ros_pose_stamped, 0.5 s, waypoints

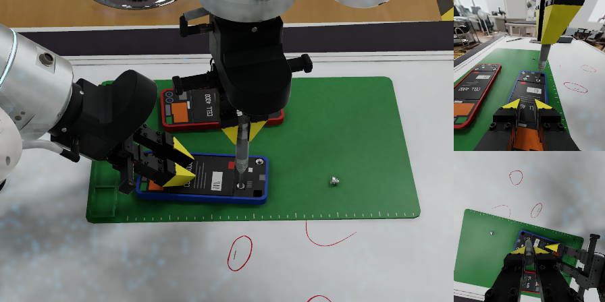R 699 -2 120, -1 1 -100, -24 97 1, 14. L 726 67 42, 7 -74 -67, -100 -9 0, 24. Camera -4 29 846, 68 -1 -73, -2 -100 0
right_pose: {position: {x: 0.6994, y: -0.0020, z: 0.1196}, orientation: {x: 0.122, y: -0.992, z: -0.004, w: 0.005}}
right_gripper: {position: 0.0139}
left_pose: {position: {x: 0.7258, y: 0.0667, z: 0.0420}, orientation: {x: 0.673, y: -0.617, z: 0.303, w: 0.275}}
left_gripper: {position: 0.0237}

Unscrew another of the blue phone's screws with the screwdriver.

right_pose: {position: {x: 0.7010, y: -0.0042, z: 0.1181}, orientation: {x: 0.631, y: -0.776, z: 0.003, w: 0.002}}
right_gripper: {position: 0.0000}
left_pose: {position: {x: 0.7248, y: 0.0679, z: 0.0401}, orientation: {x: 0.674, y: -0.616, z: 0.301, w: 0.275}}
